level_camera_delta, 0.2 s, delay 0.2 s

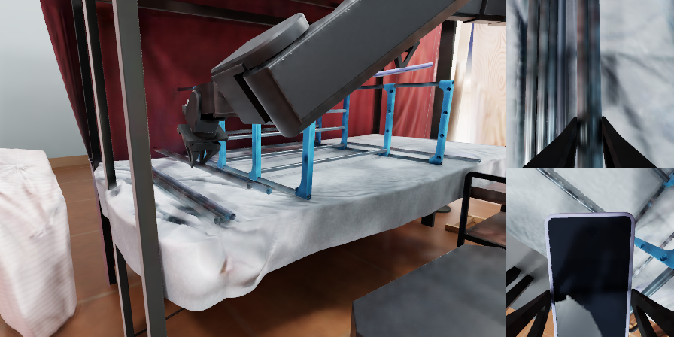R 456 -96 973, -6 100 0, 34 2 94, 81. L -137 147 721, -28 86 42, 83 0 56, 23. Camera 210, 0 22 97, 100 1 0

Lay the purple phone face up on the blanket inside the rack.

R411537429502473503479 L495488504502500502477
